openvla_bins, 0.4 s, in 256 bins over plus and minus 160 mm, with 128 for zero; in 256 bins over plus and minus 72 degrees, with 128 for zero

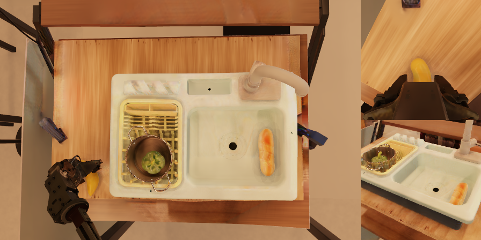R -213 122 789, 8 6 100, 81 -58 -3, 41. Camera 769, -8 -6 -99

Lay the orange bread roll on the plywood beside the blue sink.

128 127 106 128 128 128 191
